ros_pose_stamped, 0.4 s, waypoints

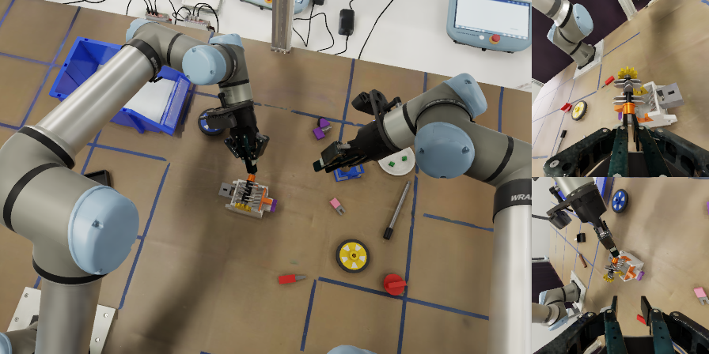R 535 -193 250, -28 61 -74, 31 -67 -67, 38. L 537 -23 129, -72 -35 -59, 4 84 -55, 9. Camera 256 -122 972, 30 7 -95, 22 -98 0
right_pose: {position: {x: 0.5350, y: -0.1927, z: 0.2501}, orientation: {x: -0.911, y: -0.201, z: 0.076, w: 0.351}}
right_gripper: {position: 0.0376}
left_pose: {position: {x: 0.5368, y: -0.0234, z: 0.1290}, orientation: {x: -0.132, y: -0.883, z: 0.254, w: 0.372}}
left_gripper: {position: 0.0086}

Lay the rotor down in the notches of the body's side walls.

right_pose: {position: {x: 0.5347, y: -0.1928, z: 0.2502}, orientation: {x: -0.911, y: -0.201, z: 0.076, w: 0.351}}
right_gripper: {position: 0.0381}
left_pose: {position: {x: 0.5373, y: -0.0241, z: 0.1187}, orientation: {x: -0.133, y: -0.882, z: 0.251, w: 0.376}}
left_gripper: {position: 0.0000}
